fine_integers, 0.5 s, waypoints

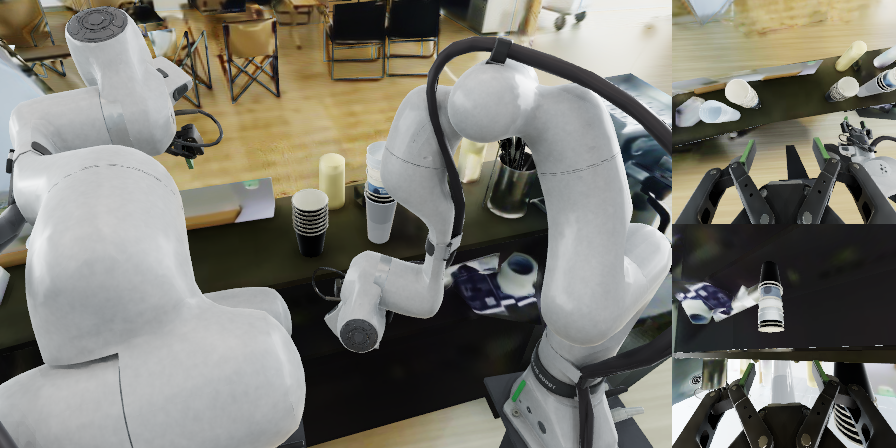R 385 -43 325, 83 -28 -48, 32 95 0, 90. L 349 360 718, 48 -1 -88, -1 -100 0, 91. Camera -462 205 1209, 76 -15 -63, -18 -98 1
38489,-4302,32482,3325,20453,-2041,9033,34861,36012,71764,30369,-181,7830,9056

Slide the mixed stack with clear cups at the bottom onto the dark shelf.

41390,-6103,40523,3477,20338,-2186,9077,34860,36009,71765,30369,-183,7829,9060
